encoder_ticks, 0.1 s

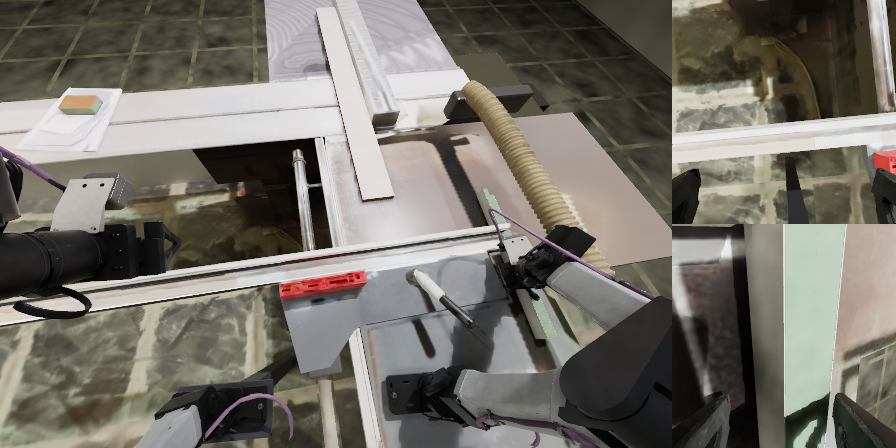R joints -44 101 52 -15 16 -51, 238 -526 35, 11 -49 -87, 3 -87 49, 53. L joints 13 74 89 -79 6 11, 271 274 295, 45 0 -89, 1 -100 1, 90. Camera 133 -5 637, 42 -5 -90, -6 -100 3
1547,3192,2635,1876,2231,1464,53,2196,2888,3063,1147,2120,2174,90

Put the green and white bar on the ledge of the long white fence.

1530,3211,2658,1872,2193,1450,52,2196,2888,3063,1147,2120,2174,90
